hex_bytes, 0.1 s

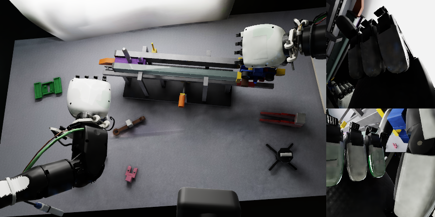R 174 681 327, -3 94 -34, 99 -2 -16, 21, tips 48 96 68, 50 50 73, 23 76 8, 36 74 -7, 49 74 -22. L -237 674 221, 24 93 29, -4 -29 96, 29, tips 27 -107 64, 26 -52 66, 13 -81 2, 28 -79 -10, 44 -78 -23. Camera 852, -10 95 29, 99 11 0

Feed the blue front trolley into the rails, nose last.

8017E1800800800800FFF800800800800800800800800800800800800800800800800800800800800800A39800800800800800800800800800800800800800800800
